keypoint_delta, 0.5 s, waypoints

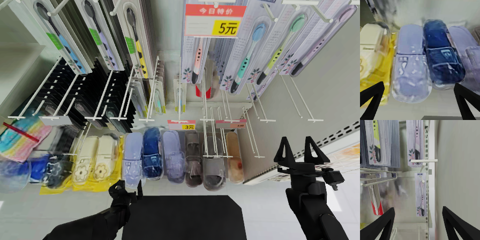R 341 429 182, -2 -32 95, 100 1 2, 68. L -242 834 131, -1 53 85, 100 0 1, 99. Base. Camera 1056, 0 86 50, 100 0 0

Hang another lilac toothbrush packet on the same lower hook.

R490333510503505505512506499 L500500500495500500504500500
